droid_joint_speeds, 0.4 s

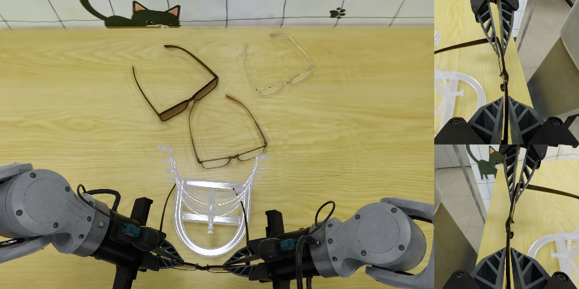R joints -30 -14 -25 -129 37 2 22, 146 -30 122, -9 82 -57, 99 3 -11, 4. L joints 36 -14 6 -131 -33 18 -38, 152 55 128, -20 -68 -71, -98 15 13, 4. Camera 99 -10 849, 32 0 -95, 0 -100 0

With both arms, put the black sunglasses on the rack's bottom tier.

[0.04, -0.06, 0.04, 0.07, -0.16, 0.08, -0.12, 1.00, 0.06, -0.12, 0.02, 0.21, 0.17, -0.31, 0.17, 1.00]
